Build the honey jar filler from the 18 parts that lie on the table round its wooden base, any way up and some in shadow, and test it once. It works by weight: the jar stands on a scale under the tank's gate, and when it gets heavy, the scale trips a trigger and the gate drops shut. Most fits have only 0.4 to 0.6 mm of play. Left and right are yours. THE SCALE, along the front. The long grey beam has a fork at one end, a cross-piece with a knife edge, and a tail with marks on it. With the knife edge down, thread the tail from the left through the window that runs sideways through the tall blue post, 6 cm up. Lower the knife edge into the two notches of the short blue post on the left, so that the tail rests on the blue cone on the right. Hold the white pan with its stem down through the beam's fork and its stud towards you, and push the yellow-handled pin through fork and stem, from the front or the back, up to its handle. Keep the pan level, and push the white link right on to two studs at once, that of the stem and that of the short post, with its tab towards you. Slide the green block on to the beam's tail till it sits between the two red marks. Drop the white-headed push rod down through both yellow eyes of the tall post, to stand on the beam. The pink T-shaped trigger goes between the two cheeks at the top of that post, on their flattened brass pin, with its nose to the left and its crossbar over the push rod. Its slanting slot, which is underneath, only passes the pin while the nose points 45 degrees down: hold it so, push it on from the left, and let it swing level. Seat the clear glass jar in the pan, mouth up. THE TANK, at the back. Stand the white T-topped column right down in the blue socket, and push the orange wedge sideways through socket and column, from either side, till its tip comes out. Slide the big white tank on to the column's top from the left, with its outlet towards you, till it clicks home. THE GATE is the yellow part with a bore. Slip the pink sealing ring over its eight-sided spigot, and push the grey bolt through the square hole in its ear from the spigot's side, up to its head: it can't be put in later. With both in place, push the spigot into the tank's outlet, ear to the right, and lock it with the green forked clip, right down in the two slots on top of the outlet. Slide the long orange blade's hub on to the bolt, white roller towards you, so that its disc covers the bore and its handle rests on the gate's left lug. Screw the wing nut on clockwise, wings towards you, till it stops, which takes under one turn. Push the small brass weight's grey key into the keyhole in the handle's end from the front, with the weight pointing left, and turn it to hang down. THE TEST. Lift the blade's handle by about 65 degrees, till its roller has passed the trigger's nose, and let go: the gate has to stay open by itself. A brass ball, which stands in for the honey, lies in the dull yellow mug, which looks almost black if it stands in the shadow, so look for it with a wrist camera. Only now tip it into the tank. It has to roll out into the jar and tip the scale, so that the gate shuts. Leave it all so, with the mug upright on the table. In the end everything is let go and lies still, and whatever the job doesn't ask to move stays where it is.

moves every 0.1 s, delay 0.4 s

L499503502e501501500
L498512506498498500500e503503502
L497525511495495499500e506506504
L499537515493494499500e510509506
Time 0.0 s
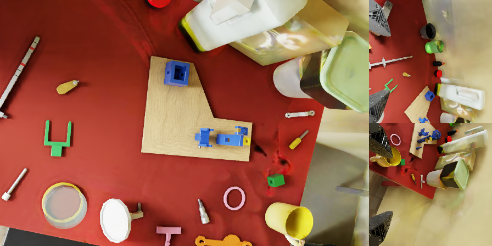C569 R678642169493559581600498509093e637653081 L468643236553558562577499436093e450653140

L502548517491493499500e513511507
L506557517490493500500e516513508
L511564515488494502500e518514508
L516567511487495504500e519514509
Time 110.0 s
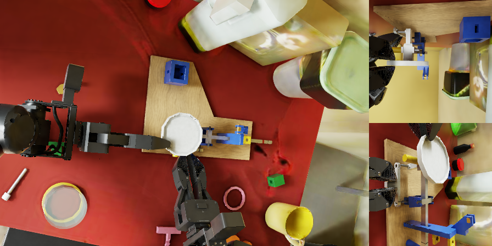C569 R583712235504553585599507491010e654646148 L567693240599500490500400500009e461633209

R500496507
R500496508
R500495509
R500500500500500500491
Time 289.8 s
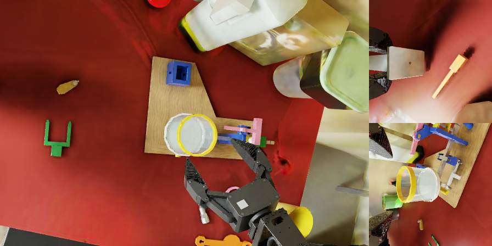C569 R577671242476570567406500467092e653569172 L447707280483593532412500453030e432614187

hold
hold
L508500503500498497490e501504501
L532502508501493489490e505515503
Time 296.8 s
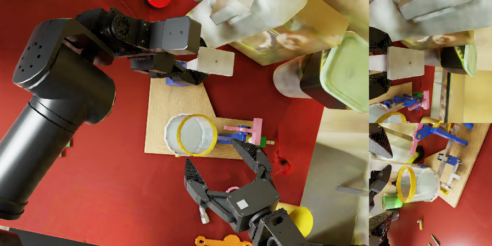C569 R577671242476570567406500467092e653569172 L581678278588547491489502401030e485648206

L500499500
L500497500
L499496500
L498497501500499501490
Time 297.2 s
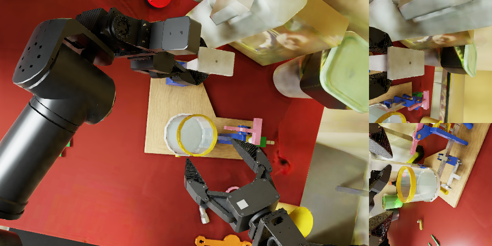C569 R577671242476570567406500467092e653569172 L581678278588547491489502401030e485648206

L497498501
L498498501
L498499501
hold
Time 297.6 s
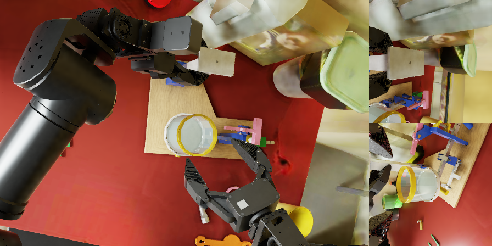C569 R577671242476570567406500467092e653569172 L581677277588547491490501401030e485648206

hold
hold
hold
L501500500499500501490
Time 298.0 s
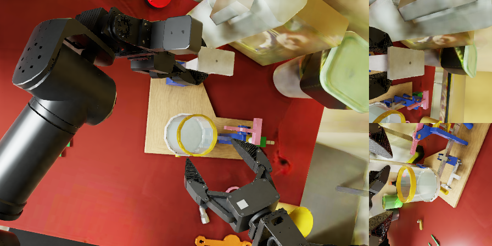C569 R577671242476570567406500467092e653569172 L581677278588548492490501400030e484648207

L501500500499500503490
L501500500
L501501499
L500502499
L500502499
L500503500
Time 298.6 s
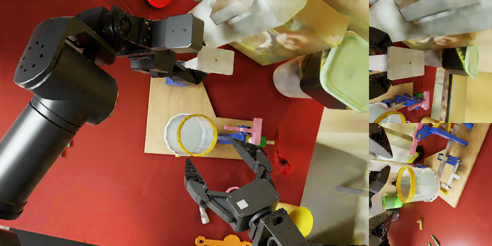C569 R577671242476570567406500467092e653569172 L581677278587549492490500400030e484647207

L500503500
L500503500
hold
L501502499
L500502499
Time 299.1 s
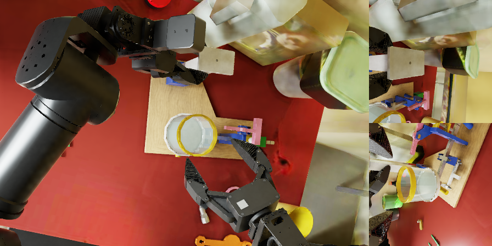C569 R577671242476570567406500467092e653569172 L580678278586550492490500400030e484647207

L500502499
L500502500
L500502500
L500503500
L501503500
L501503500
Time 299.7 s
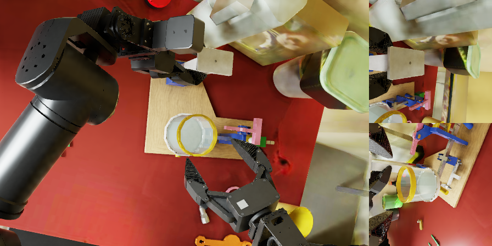C569 R577671242476570567406500467092e653569172 L581678278586550492490500400030e484648207

L500503500
L500503500
L500504500
L501504500
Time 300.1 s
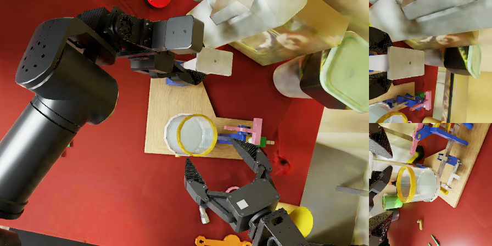C569 R577671242476570567406500467092e653569172 L581679278586550492490500400030e484648207

L501504500
L501503500
L500503500
L500503500
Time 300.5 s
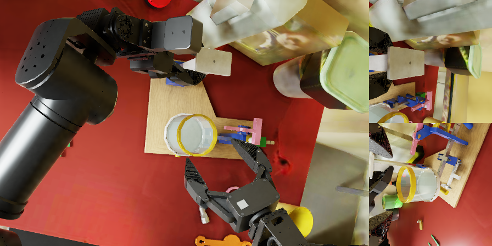C569 R577671242476570567406500467092e653569172 L580680278586550492490500400030e485648207

L500504500
L501504500
L501504500
L500503500
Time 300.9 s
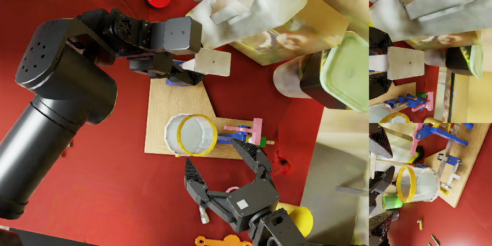C569 R577671242476570567406500467092e653569172 L580681278586550492490500401030e485648207

L500503500
L500503500
L501504500
L501504500
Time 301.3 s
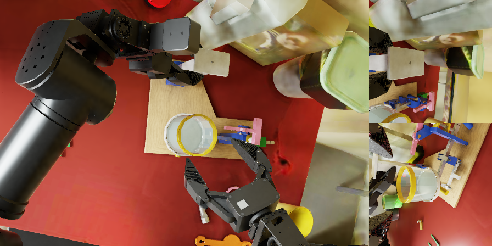C569 R577671242476570567406500467092e653569172 L580682278586550492490500400030e485648207

L500504500
L500503500
L500503500
L501503500
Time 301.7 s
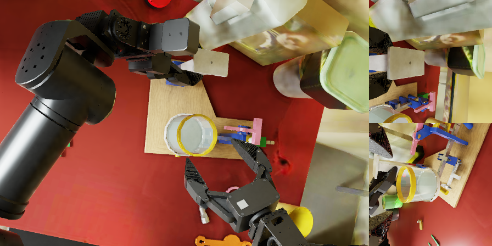C569 R577671242476570567406500467092e653569172 L580683278586550492490500400030e485648206

L501504500
L501504500
L500503500
L500503500
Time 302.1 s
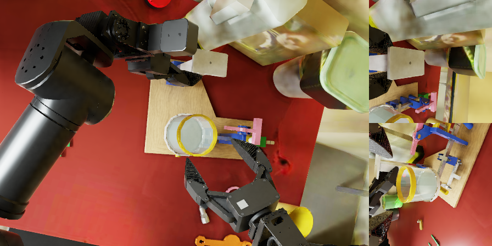C569 R577671242476570567406500467092e653569172 L580684278586550492490500400030e485648206

L500503500
L501504500
L501504500
L500503500
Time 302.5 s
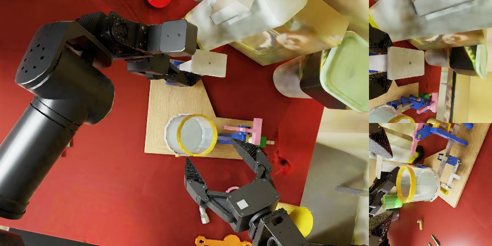C569 R577671242476570567406500467092e653569172 L580685278586550492490500400030e486649206

L500503500
L500503500
L501504500
L501503500
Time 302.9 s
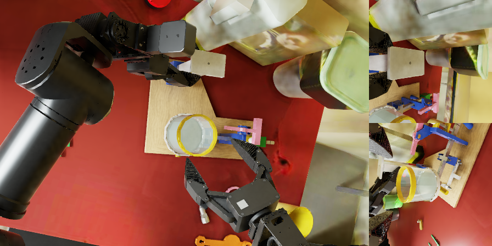C569 R577671242476570567406500467092e653569172 L580686278586550492490500400030e486649206

L500503500
L500503500
L500503500
hold
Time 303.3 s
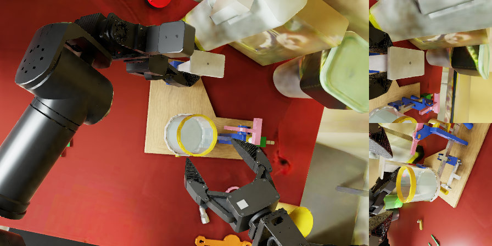C569 R577671242476570567406500467092e653569172 L581687278586550492490500400030e486649206

hold
hold
L501501500500500500516
L500501500500500500516
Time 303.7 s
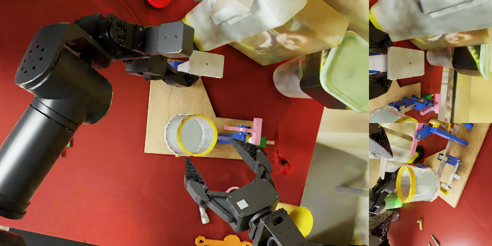C569 R577671242476570567406500467092e653569172 L580687278586550492490500401030e486649206

L500501500500500500514
L500501500500500500507
hold
hold
hold
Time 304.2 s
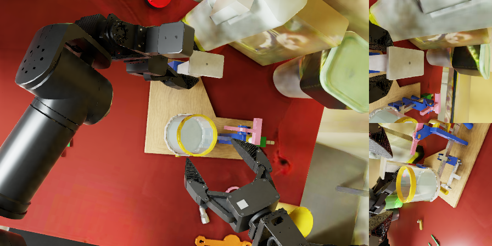C569 R577671242476570567406500467092e653569172 L581687278586550492490500401043e486649206

hold
L496498500
L493496501
L492495501
L492495501500500500492
L493496500500500500492
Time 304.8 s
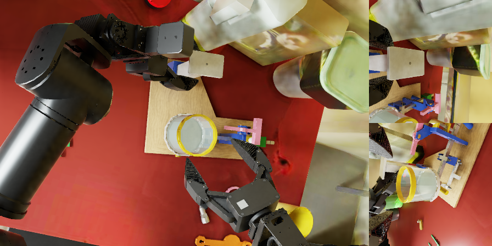C569 R577671242476570567406500467092e653569172 L580687278586550491490501401045e486649206

L493496501500500500493
L494496500
L494496501
L495497500
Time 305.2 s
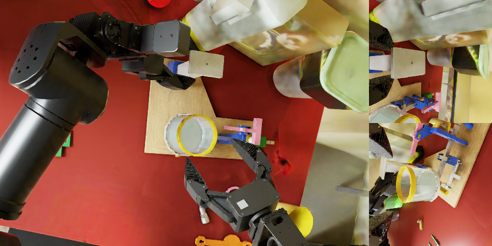C569 R577671242476570567406500467092e653569172 L578686278586550492490501401039e484649206

L495497500
L495497500
L495497501
L496497500
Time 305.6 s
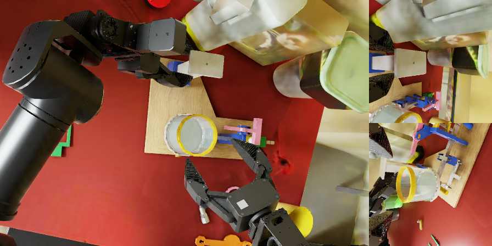C569 R577671242476570567406500467092e653569172 L576685278586550492490501401037e483649206

L497497500
L497498500
L497498500
L496498500
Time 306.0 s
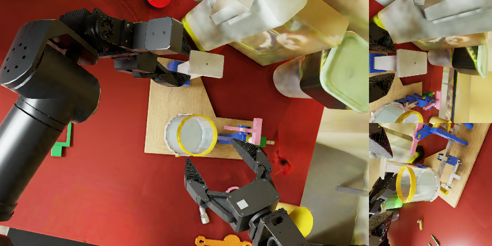C569 R577671242476570567406500467092e653569172 L575684278586550492490501401037e482648206

L496497500
L496497500
L497497500
L497498500
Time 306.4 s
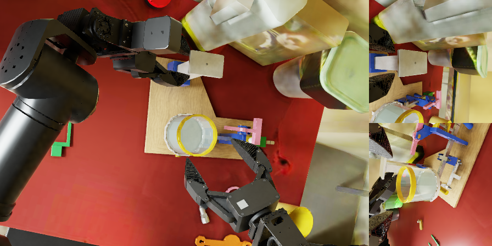C569 R577671242476570567406500467092e653569172 L574684278586550492490501401037e481648205

L497498500
L496498500
L497498500
L498499500
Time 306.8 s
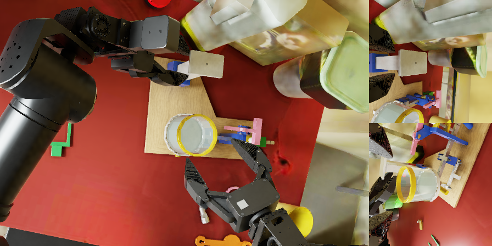C569 R577671242476570567406500467092e653569172 L573683278586550492490501401037e481648205

hold
hold
hold
hold
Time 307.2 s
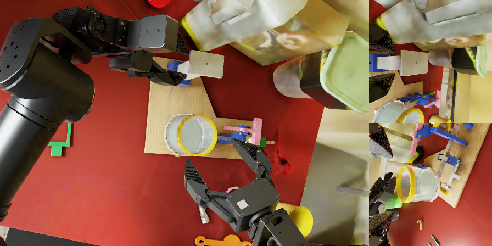C569 R577671242476570567406500467092e653569172 L572683278586550491490500401037e479648205

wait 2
L496504499500501503500e498499500
L484517494501503510500e492496501
L466532489503505521500e482493501
L445544485504506531500e474488500
L426547483505506538500e468484499
L407545482506506543500e463481498
L393536481506505544500e460477495
L387524480506503543500e459474493
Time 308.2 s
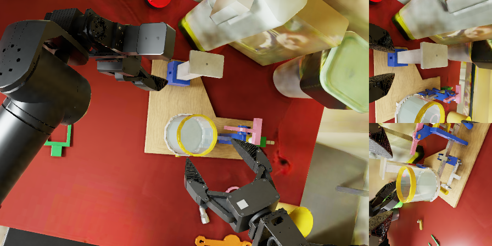C569 R577671242476570567406500467092e653569172 L559695275569571489484500401037e473645205

L387511479507501541500e460472490
L394499476507500537500e462472488
L407492473506500531500e466472486
L422487472506499525500e470474486
